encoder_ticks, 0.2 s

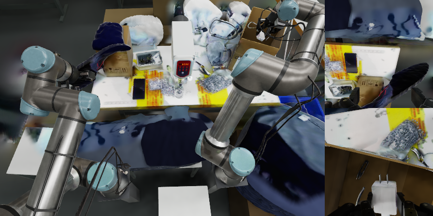R joints 52 -62 60 -92 -78 -19, 673 -590 316, 18 12 -98, 29 94 17, 43. L joints 72 -126 112 -102 -82 -15, 372 359 423, 45 0 -89, 1 100 0, 88. Camera -178 48 1096, 48 -3 -87, -10 -100 -2
2642,1341,2733,1003,1155,1827,43,2865,612,3326,886,1111,1872,88

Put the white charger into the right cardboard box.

2663,1478,2676,1047,1112,1996,3,2865,612,3326,886,1111,1872,88
